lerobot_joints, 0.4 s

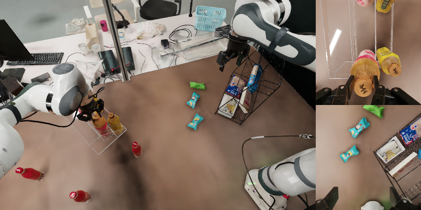R joints 8 -2 1 -93 -1 83 4, 497 -456 450, -16 -3 -99, 5 -100 2, 88. L joints -16 12 -15 -103 3 114 -59, 535 227 278, -2 -1 -100, 47 -88 0, 38. Camera 52 55 1047, 50 -17 -85, -31 -95 0
{"right_j1.pos": 7.8, "right_j2.pos": -1.6, "right_j3.pos": 0.5, "right_j4.pos": -93.3, "right_j5.pos": -0.9, "right_j6.pos": 82.6, "right_j7.pos": 4.4, "right_grip.pos": 100, "left_j1.pos": -16.3, "left_j2.pos": 12.0, "left_j3.pos": -14.8, "left_j4.pos": -103.0, "left_j5.pos": 2.5, "left_j6.pos": 114.0, "left_j7.pos": -58.9, "left_grip.pos": 43}

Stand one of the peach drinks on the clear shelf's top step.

{"right_j1.pos": 7.8, "right_j2.pos": -1.6, "right_j3.pos": 0.5, "right_j4.pos": -93.3, "right_j5.pos": -0.9, "right_j6.pos": 82.6, "right_j7.pos": 4.4, "right_grip.pos": 100, "left_j1.pos": -16.8, "left_j2.pos": 11.8, "left_j3.pos": -14.7, "left_j4.pos": -103.5, "left_j5.pos": 4.1, "left_j6.pos": 114.5, "left_j7.pos": -60.6, "left_grip.pos": 0}
